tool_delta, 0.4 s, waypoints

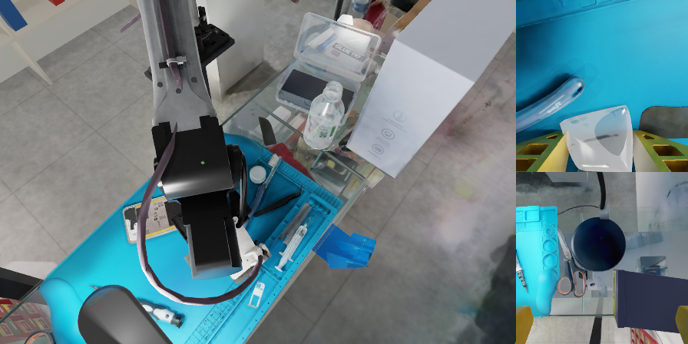R -373 247 -100, 38 86 -33, -66 0 -75, 94. L -63 544 165, -2 100 2, -77 0 -63, 41. Camera 560, 1 89 45, 100 -1 0

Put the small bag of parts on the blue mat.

R500500500 L502501497500501500516
